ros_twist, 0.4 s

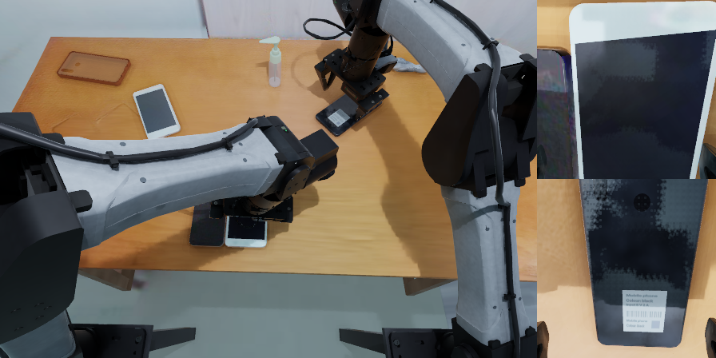R 482 -157 52, 6 3 -100, -76 -65 -6, 96. L 241 44 27, 15 26 -95, 3 -96 -26, 93. Camera 49 -1 554, 43 0 -90, 1 -100 0

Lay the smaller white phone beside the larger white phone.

right_twist: {linear: {x: 0.000, y: 0.000, z: 0.000}, angular: {x: 0.00, y: 0.00, z: 0.00}}
right_gripper: {position: 0.096}
left_twist: {linear: {x: -0.043, y: -0.042, z: 0.057}, angular: {x: -0.39, y: 0.21, z: 0.00}}
left_gripper: {position: 0.094}
